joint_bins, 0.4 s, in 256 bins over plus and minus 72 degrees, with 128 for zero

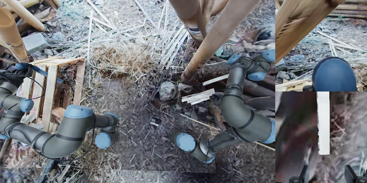R joints -120 -123 -72 -66 86 223, 569 -812 186, 10 -11 -99, 95 29 7, 59. L joints -14 -96 -94 -55 27 63, 499 777 456, 92 -4 -39, -4 -100 0, 33. Camera 144 13 1141, 25 4 -97, 1 -100 -4

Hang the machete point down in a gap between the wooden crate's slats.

128 128 128 128 128 128 174 126 123 122 143 129 123 0
